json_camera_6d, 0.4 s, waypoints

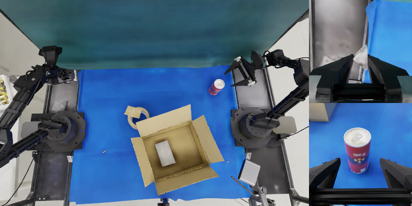R 376 -119 974, -86 43 27, -36 -89 26, 64. L -424 -112 925, -6 2 100, 99 -11 7, 20. Camera 1006, 0 -27 -96
{"right": {"position": [0.376, -0.119, 0.974], "rotation": [-0.354, -0.129, -0.926, -0.364, -0.893, 0.264], "gripper": 0.064}, "left": {"position": [-0.424, -0.112, 0.925], "rotation": [-0.115, -0.993, 0.013, 0.991, -0.114, 0.067], "gripper": 0.020}}

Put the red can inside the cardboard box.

{"right": {"position": [0.376, -0.120, 0.974], "rotation": [-0.354, -0.128, -0.926, -0.364, -0.894, 0.263], "gripper": 0.065}, "left": {"position": [-0.302, -0.059, 0.854], "rotation": [-0.042, -0.993, 0.108, 0.998, -0.035, 0.060], "gripper": 0.000}}
